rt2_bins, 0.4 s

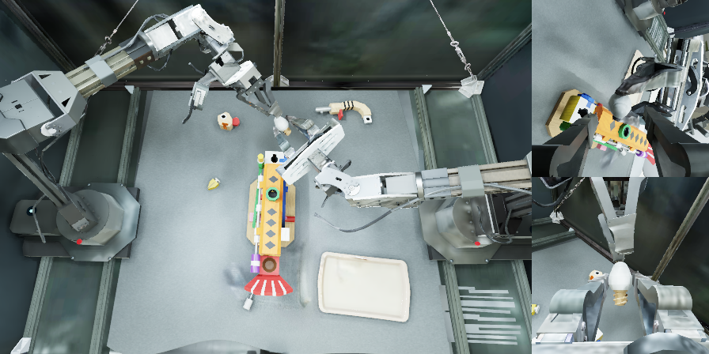R 167 -2 241, 76 54 -35, 63 -74 22, 25. L 189 22 261, -52 -60 -61, -56 -30 77, 42. Camera -146 29 828, 32 1 -95, 1 -100 0

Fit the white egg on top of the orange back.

0 128 128 128 128 128 128 255 124 124 123 128 128 128 72
